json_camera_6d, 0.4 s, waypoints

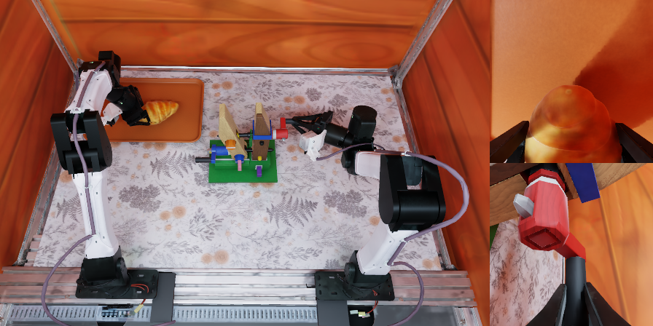R 145 -116 970, -86 -36 36, 4 -75 -66, 14. L -322 -154 1105, 31 30 90, -41 -81 41, 59. Camera 957, 3 -48 -88
{"right": {"position": [0.145, -0.116, 0.970], "rotation": [-0.514, 0.550, -0.659, 0.039, -0.752, -0.658], "gripper": 0.014}, "left": {"position": [-0.322, -0.154, 1.105], "rotation": [-0.857, 0.500, 0.127, -0.413, -0.813, 0.412], "gripper": 0.059}}

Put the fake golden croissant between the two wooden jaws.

{"right": {"position": [0.145, -0.116, 0.970], "rotation": [-0.514, 0.549, -0.659, 0.039, -0.753, -0.657], "gripper": 0.000}, "left": {"position": [-0.307, -0.166, 1.049], "rotation": [-0.910, 0.364, 0.201, -0.291, -0.903, 0.316], "gripper": 0.055}}
